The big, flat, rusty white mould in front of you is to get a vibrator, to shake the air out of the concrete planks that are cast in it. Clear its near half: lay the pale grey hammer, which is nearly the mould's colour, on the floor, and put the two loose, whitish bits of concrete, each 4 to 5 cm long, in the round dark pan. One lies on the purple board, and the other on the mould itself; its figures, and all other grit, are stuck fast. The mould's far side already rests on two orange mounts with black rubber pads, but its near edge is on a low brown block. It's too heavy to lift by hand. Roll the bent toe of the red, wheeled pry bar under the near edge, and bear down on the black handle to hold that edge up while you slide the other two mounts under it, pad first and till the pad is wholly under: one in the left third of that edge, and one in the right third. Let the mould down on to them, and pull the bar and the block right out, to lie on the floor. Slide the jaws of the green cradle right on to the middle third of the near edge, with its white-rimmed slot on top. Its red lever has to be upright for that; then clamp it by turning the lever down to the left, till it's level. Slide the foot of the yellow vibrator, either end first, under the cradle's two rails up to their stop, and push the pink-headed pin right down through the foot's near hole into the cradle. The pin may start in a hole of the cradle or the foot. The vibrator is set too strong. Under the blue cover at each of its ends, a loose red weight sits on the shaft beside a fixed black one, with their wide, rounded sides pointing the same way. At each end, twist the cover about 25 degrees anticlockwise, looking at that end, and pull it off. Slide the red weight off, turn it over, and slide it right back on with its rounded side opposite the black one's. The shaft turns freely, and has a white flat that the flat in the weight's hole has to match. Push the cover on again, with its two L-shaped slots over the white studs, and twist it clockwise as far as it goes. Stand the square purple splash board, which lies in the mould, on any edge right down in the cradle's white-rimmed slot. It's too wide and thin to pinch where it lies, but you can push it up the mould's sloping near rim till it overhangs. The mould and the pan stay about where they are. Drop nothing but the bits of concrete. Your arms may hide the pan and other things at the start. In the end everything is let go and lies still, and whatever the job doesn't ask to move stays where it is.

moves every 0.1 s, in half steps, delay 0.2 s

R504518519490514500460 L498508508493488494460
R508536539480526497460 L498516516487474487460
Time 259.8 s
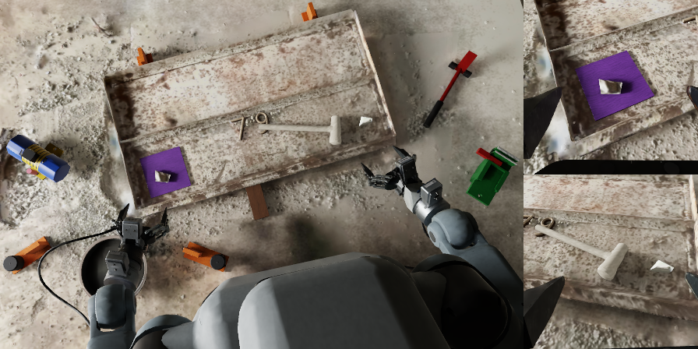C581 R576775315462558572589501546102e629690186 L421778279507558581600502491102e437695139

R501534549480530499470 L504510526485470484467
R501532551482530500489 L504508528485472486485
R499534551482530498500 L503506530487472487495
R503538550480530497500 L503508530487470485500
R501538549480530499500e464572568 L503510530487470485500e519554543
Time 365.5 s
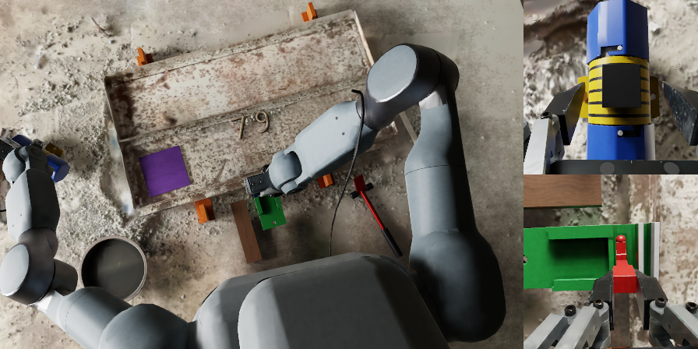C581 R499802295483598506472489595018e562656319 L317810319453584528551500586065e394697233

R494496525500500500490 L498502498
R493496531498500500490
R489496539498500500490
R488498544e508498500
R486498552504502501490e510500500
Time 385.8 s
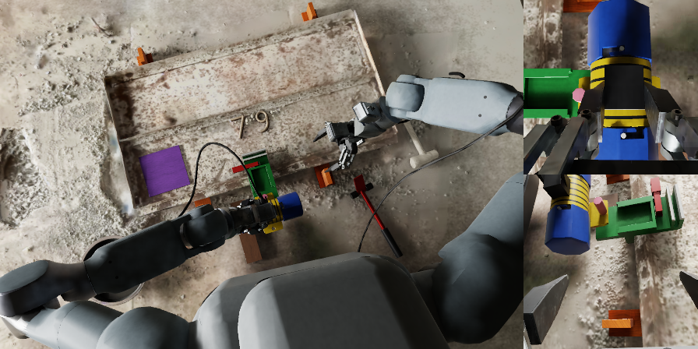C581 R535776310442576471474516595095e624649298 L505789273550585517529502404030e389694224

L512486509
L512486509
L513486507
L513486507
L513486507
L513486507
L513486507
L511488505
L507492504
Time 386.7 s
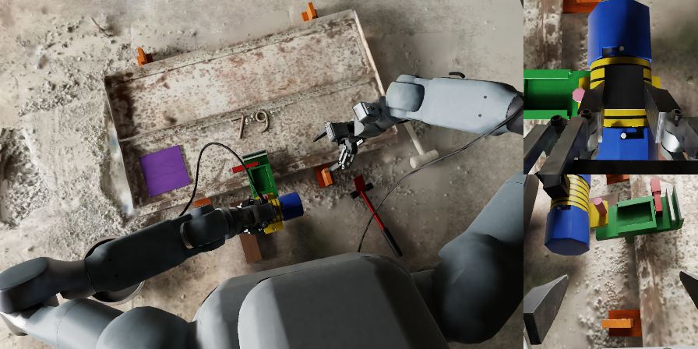C581 R535776310442576471474516595095e624649298 L505788273551584518528503404030e389693225

L503494503
L503496503
L502496502
L502496500
L502496500
L502496502
L502496502
L502496500
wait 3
L500504510500502498490
L498510516
L494512517500502500490
L494514509e500494518
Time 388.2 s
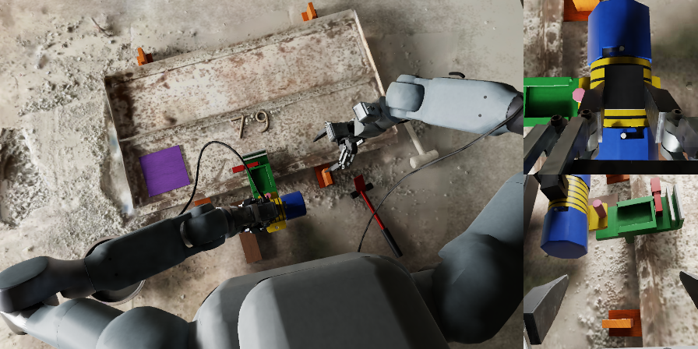C581 R535776310442576471474516595095e624649298 L506788275553583518527503404030e389693226

L499514504e502496519
L498512502
L498514502
L500516502
L498514502
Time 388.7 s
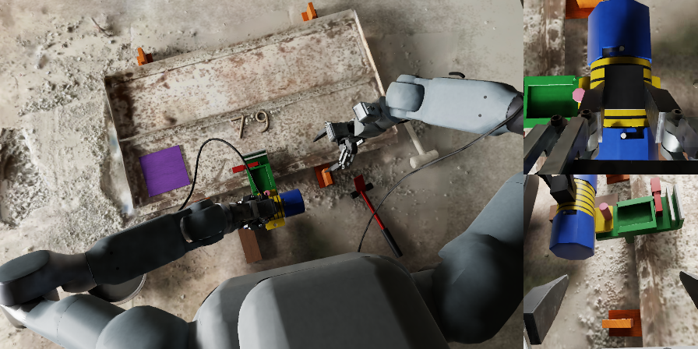C581 R535776310442576471474516595095e624649298 L506790276553583517527503404030e390693229

L496512499e500494516
L498512502e501492521
L497508503
L497506505
L499504504
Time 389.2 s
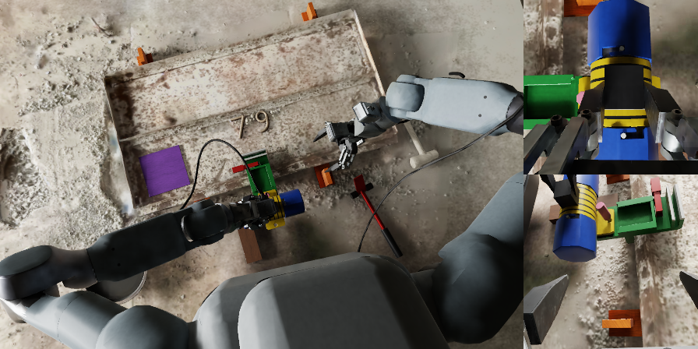C581 R535776310442576471474516595095e624649298 L506792276553583517527503404030e390692230

L500502502
hold
hold
L497502505500500502514
L495502511500500502505
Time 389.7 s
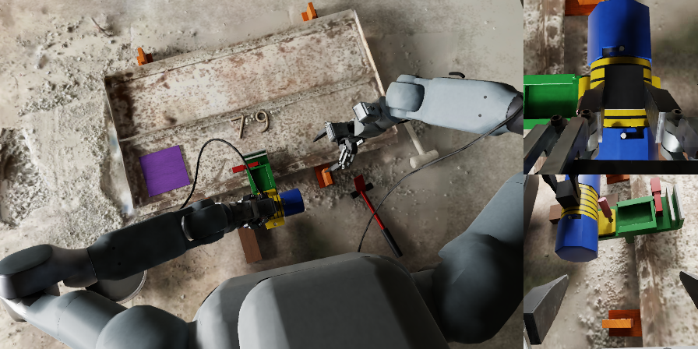C581 R535776310442576471474516595095e624649298 L506793276553583517527503404030e390692231

L493502515
L482510514
L481512518
L479512522e498486518
L479512522e497484520
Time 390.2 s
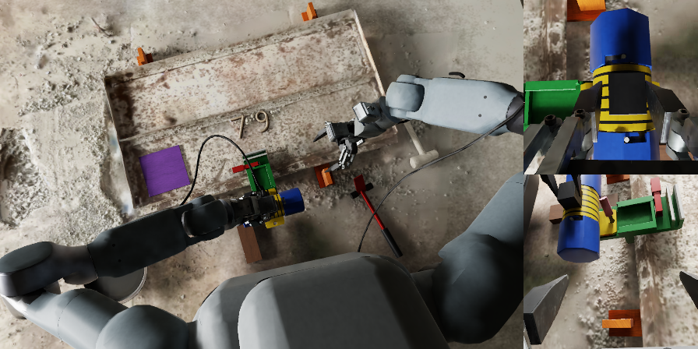C581 R535776310442576471474516595095e624649298 L507791278554583516526502403036e390692233

L476514523
L479514520
L478514517501496504500
L478514515501496504500
L478514515503496507500
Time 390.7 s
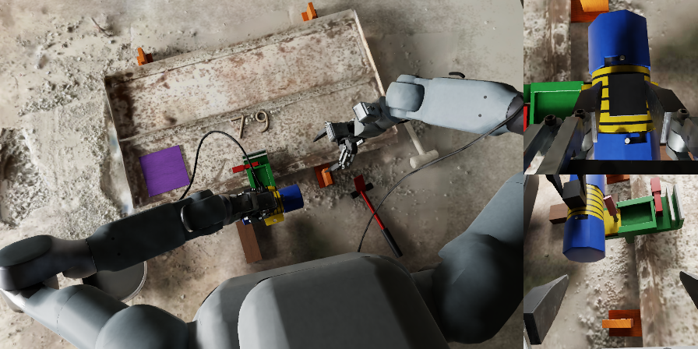C581 R535776310442576471474516595095e624649298 L507791280555582515525501403036e390690235

L478514515503496507500
L478514514503496507500
L478514514501496504500
L478514514
L478514514501498504500
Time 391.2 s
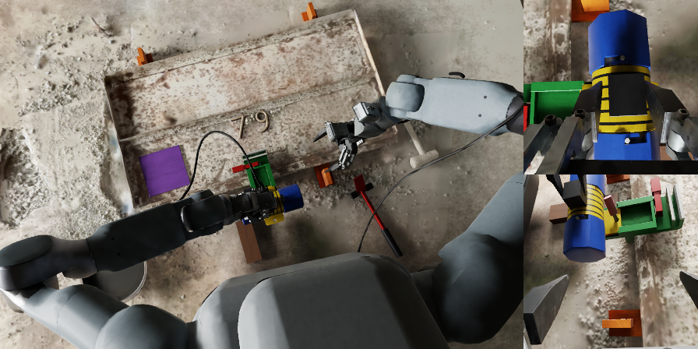C581 R535776310442576471474516595095e624649298 L506791280555582516526501403036e390690235

L478514514503498507500
L478514514503496507500
L478514514501496506500
L478514514501496504500
L478512514501498504500
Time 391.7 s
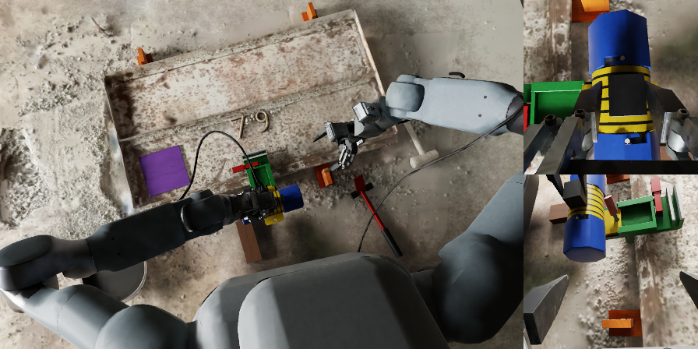C581 R535776310442576471474516595095e624649298 L506791280555582516526501403036e390690235

L476514523501498504500
L474514535503498507500
L469514544503496507500
L464514551505494507500
L460514557505494507500
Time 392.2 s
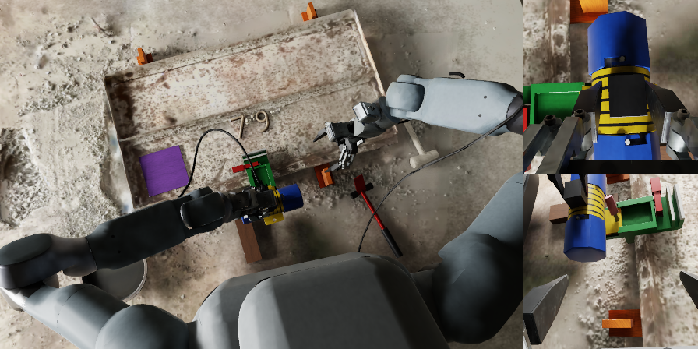C581 R535776310442576471474516595095e624649298 L507791281555582513524499403036e390689237

L466512552503496505500e501486521
L471514536e501486521
L472516535501498506500
L470516532501496506500
L471516528501496506500
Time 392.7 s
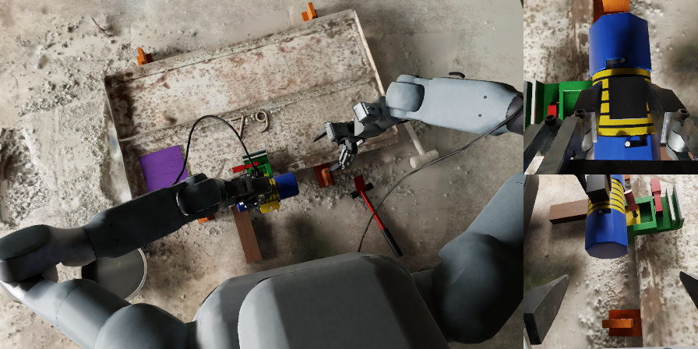C581 R535776310442576471474516595095e624649298 L503791291555582516525502403036e391687240

L472516524501498506500
L475516519
L475516519499496506500
L473516520499496504500e501488515
L472516524501496504500e500484516
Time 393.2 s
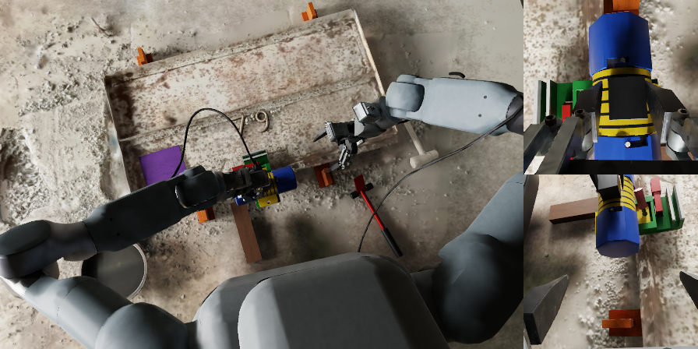C581 R535776310442576471474516595095e624649298 L502791294555582516525502403036e391687242

L471516526503496507500
L473516518501496506500
L474516517501496506500
L472516516501496506500
L472516516501496506500
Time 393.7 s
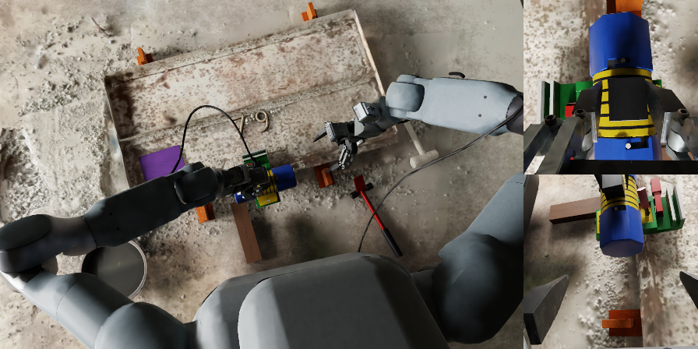C581 R535776310442576471474516595095e624649298 L502791296555582515525501403036e391685244

L472516516501496506500
L474516517503496507500
L474516517503496507500
L472516516503496507500
L472516516503496507500
L472516516501496506500
L472514516501496506500
L472514516503496507500
L474516517503496507500
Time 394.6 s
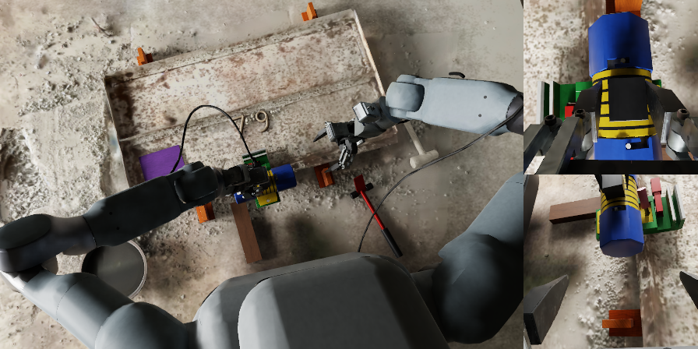C581 R535776310442576471474516595095e624649298 L502791296555582515525501403036e391685245

L474516517503496507500
L472516516501496506509
L472516516501494506509
L474514515501496506506
L475514509501496506500
L475516509501496506500
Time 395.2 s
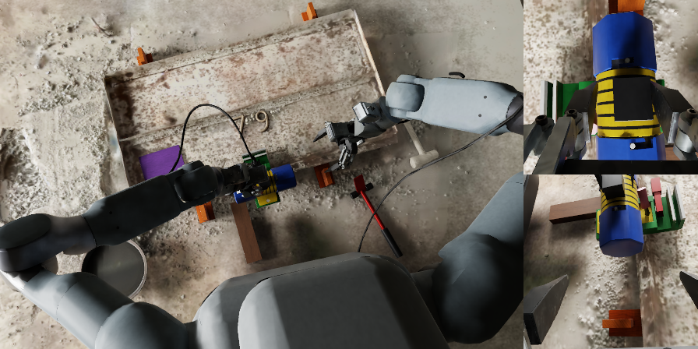C581 R535776310442576471474516595095e624649298 L502791297555582516525502403045e391685245

L475516509501496506500
L476516507501496506500
L479498495501496506500
L480480481499496506500
L482470490503508505500
L484472498507522504500
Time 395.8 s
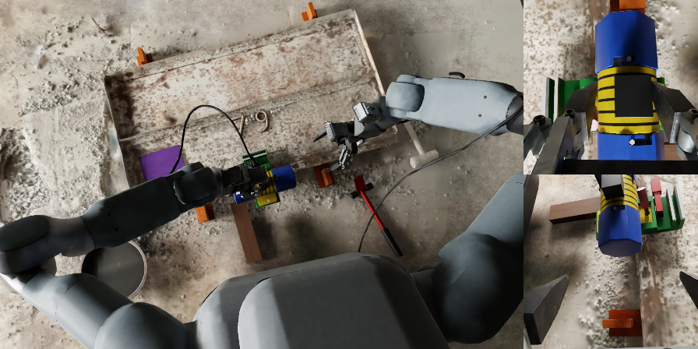C581 R535776310442576471474516595095e624649298 L500788296554583517527503404045e390683244

L476490507511528505500
L469506509513530505500
L465516508511530507500
L462518512511528507500
L466518515513528505500
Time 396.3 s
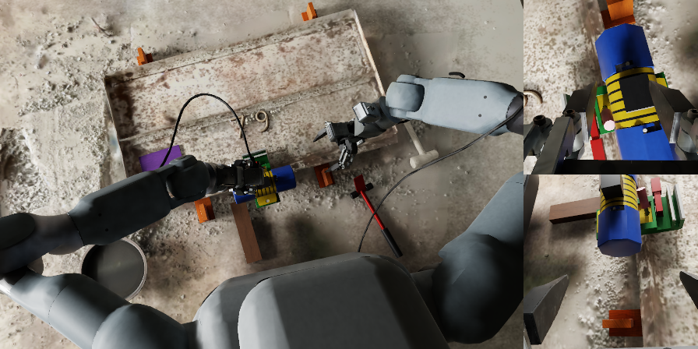C581 R535776310442576471474516595095e624649298 L498782297557581512500515401045e388677245

L464518512513530507500
L466518513513530507500
L468516515513530505500
L466520513511530505500
L464522512511528507500
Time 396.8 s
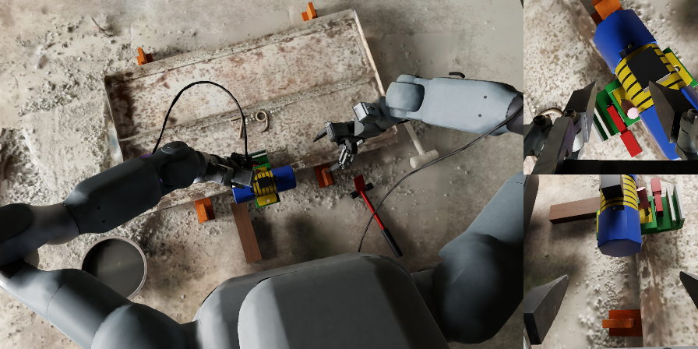C581 R535776310442576471474516595095e624649298 L494783300559580505470528409045e389673249

L466522513513528507500e505504505
L469522511513530505500e505508505
L473524512513528505500
L471526512513528505500
L473526512513528505500
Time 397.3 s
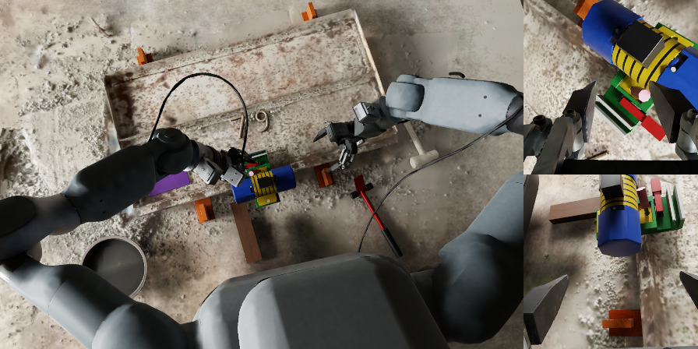C581 R535776310442576471474516595095e624649298 L490785303558581498443539427045e391673252

L470528514513528505500
L475530511513528505500
L473532510513528505500
L475528509511526505500
L475526511511522505500
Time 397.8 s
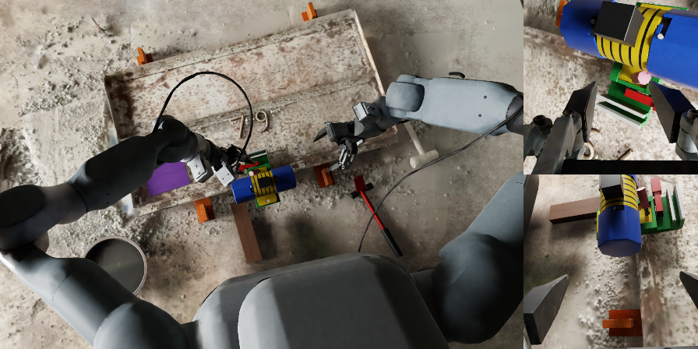C581 R535776310442576471474516595095e624649298 L488789305556582492425547454045e393673256

L477522509509516504500
L478524507507516504500
L480524508509520504500
L480524508509518504500
L483518504503508503500
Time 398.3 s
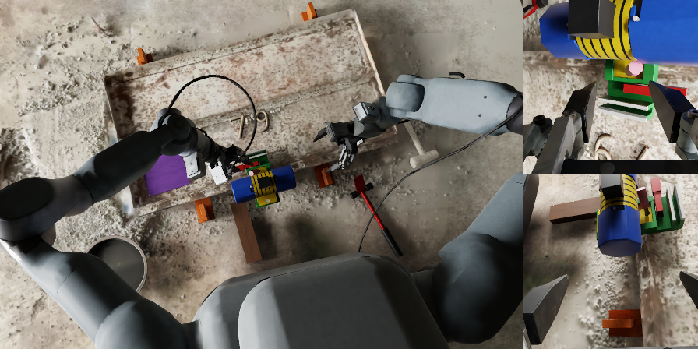C581 R535776310442576471474516595095e624649298 L486792306553584488416549476045e396674260

L485516503e503496507
L487514501
L485512505
L487510505
L487510505
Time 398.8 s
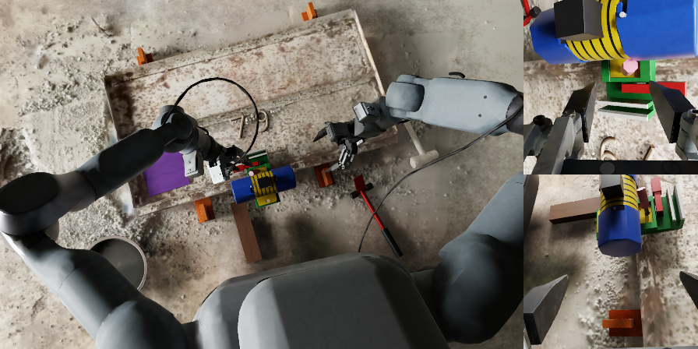C581 R535776310442576471474516595095e624649298 L485793306552584487415550481045e397674261

L487512505
L487512503
L487512503
L487512503
L487512503
L487512503
L489508502
L492506500
L494504501
L496504501
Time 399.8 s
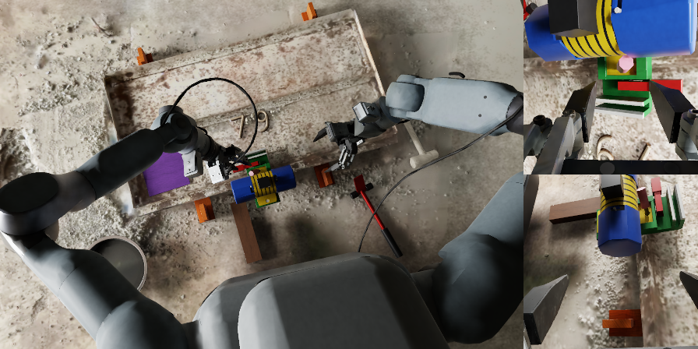C581 R535776310442576471474516595095e624649298 L484794307552585487415549480045e397674261

L496502501
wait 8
L509520496502500500486
L519540490505502497486
L528542484503502497490
L521536488
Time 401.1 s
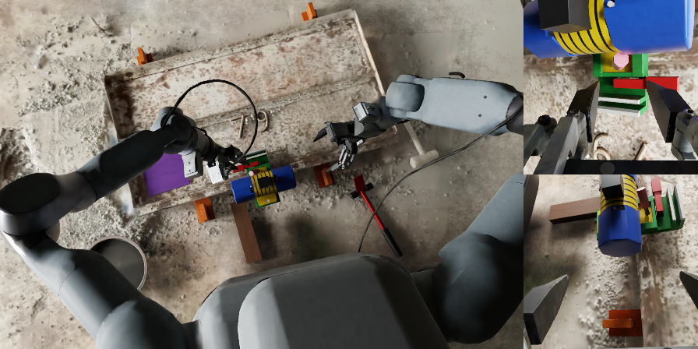C581 R535776310442576471474516595095e624649298 L485798306552585489415550481034e398675262

L520528494e521504523
L511516498e517492524
L506512499
L508512502
L513514497
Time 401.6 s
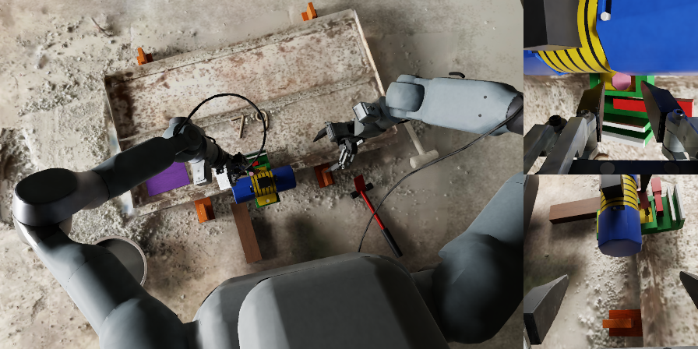C581 R535776310442576471474516595095e624649298 L489804305552585490415550481031e402678265

L509512496
L511510498e514494518
L511512498e516492520
L506512499
L504508501
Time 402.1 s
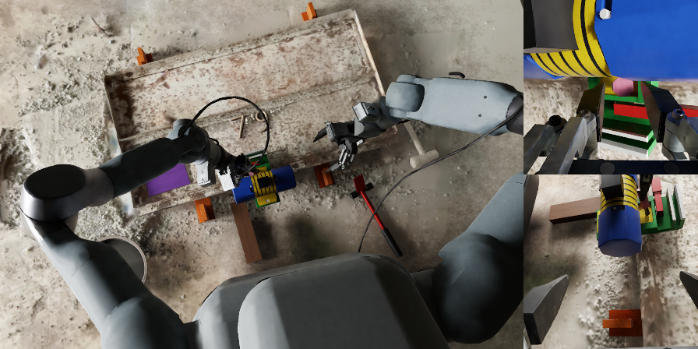C581 R535776310442576471474516595095e624649298 L491808304552585489415550481031e404679267

L504502501
L504500499
hold
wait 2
L502500498500502500469
L502500500500500500469
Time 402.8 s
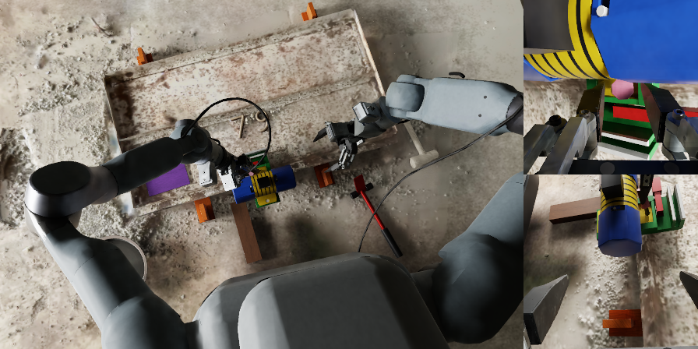C581 R535776310442576471474516595095e624649298 L491809304552585489415550481031e405679268

L500498500500500500480
L496500499500500500485
L496502499500500500485
L496502499500500500485
hold
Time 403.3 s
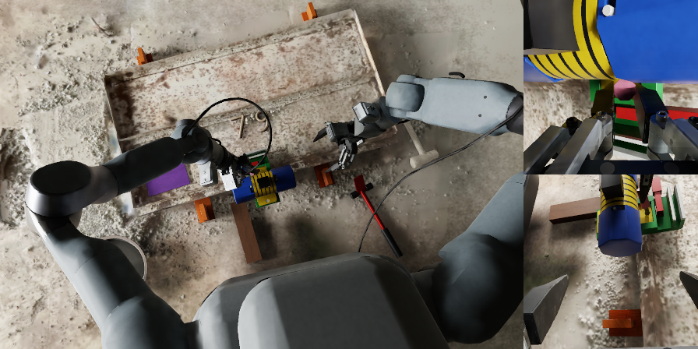C581 R535776310442576471474516595095e624649298 L492808304553584489416550482016e406679269

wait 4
L500498500493502511490
L502496502485504519490
L503492503484506523490
L503490505485504521490
L500482502491504514490
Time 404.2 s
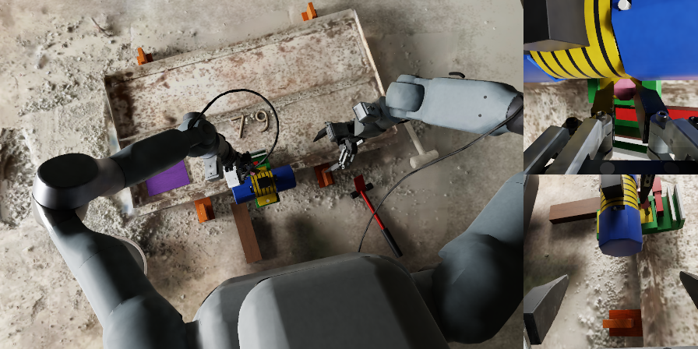C581 R535776310442576471474516595095e624649298 L492808305543588482410539479016e410677273

L495476503494504507490e515468522
L494466501495492503490e496464509
L495458503496482501490
L493456496494472499490
L497456497494466499490
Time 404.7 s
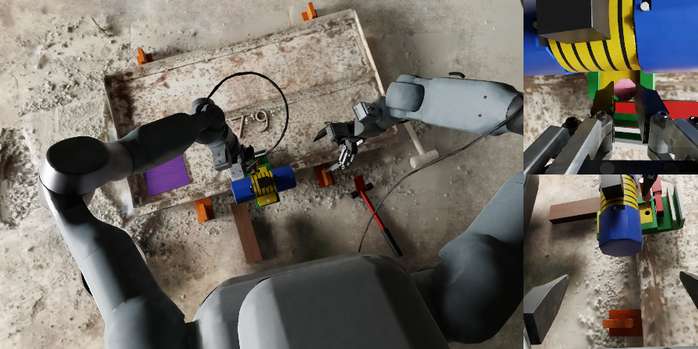C581 R535776310442576471474516595095e624649298 L490801305538590477409530471016e412671277

L497456495497466497490
L501454496497466497490
L499454494495466497490
L501454494495466495490
L500460490495464497490e456496449
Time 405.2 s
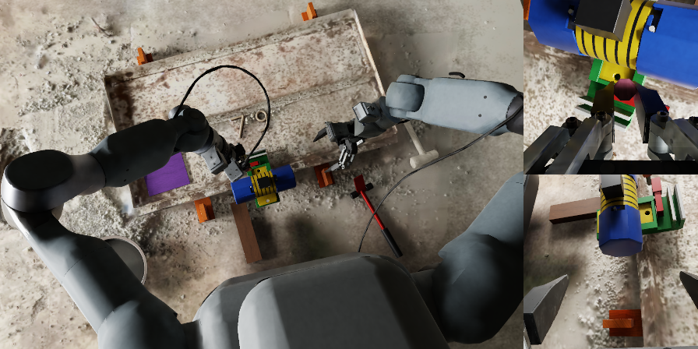C581 R535776310442576471474516595095e624649298 L487791304545589487425529441016e401666268

L503464486497464497490e459500447
L511466478495466495490
L510470474495466495490
L510474474495466495490
L510478467495466497490
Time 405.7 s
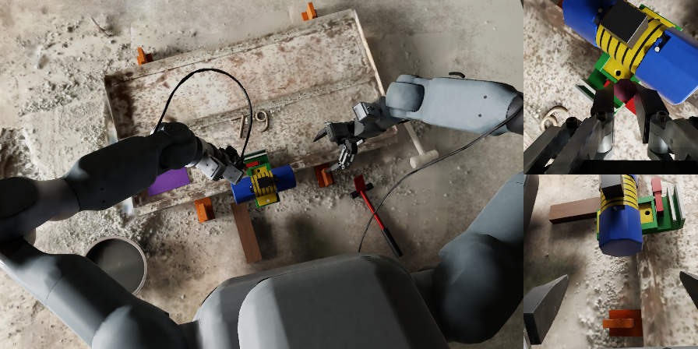C581 R535776310442576471474516595095e624649298 L485784302549587500450527418016e391664256

L511480468495464497490
L514482464495464495490e477518448
L514486464495466495490e481522448
L519488463495466495490
L520490466495466497490
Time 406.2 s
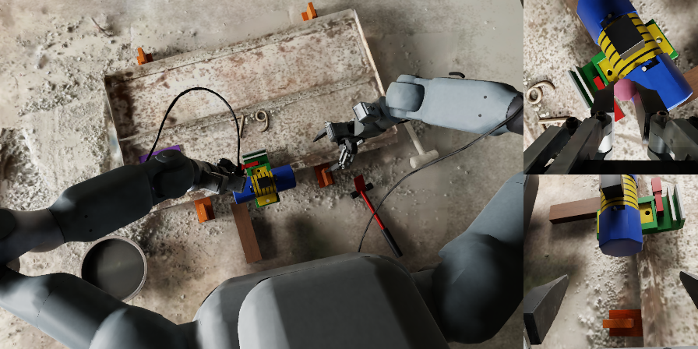C581 R535776310442576471474516595095e624649298 L485781294548587512482524405016e385666244

L521492464495466497490
L524496467495464495490
L525498465495464495490
L527502463495466497490
L528504465495466497490
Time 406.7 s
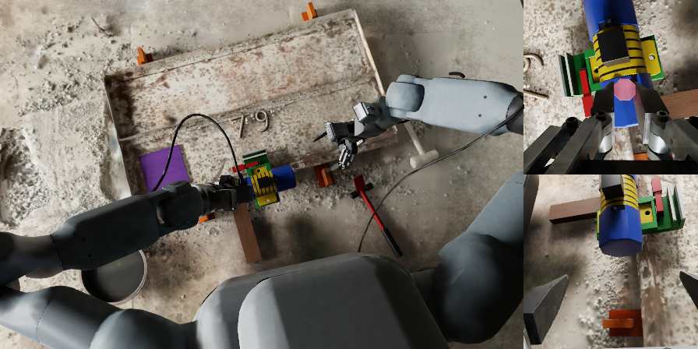C581 R535776310442576471474516595095e624649298 L488781287543587525516520403016e383673235

L530506468493466494490
L529506470493466494490
L528510476495466497490
L530512478495464497490e525550508
L526518485495464497490e527548514
